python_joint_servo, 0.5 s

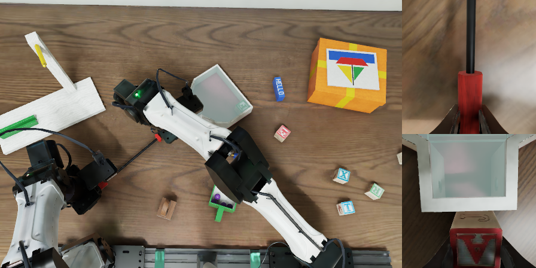R joints 50 151 133 -79 19 105, 350 80 22, 18 -29 -94, -81 -59 3, 30. L joints 25 70 28 -45 13 71, 168 288 34, 15 -16 -97, -72 -69 0, 16. Camera 27 30 892, 33 -1 -95, 1 -100 2
right.servo_j([0.872, 2.628, 2.328, -1.376, 0.333, 1.832])
right.gripper.move(0.030)
left.servo_j([0.433, 1.216, 0.497, -0.785, 0.224, 1.243])
left.gripper.move(0.016)

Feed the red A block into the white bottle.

right.servo_j([0.876, 2.607, 2.312, -1.357, 0.336, 1.830])
right.gripper.move(0.000)
left.gripper.move(0.000)
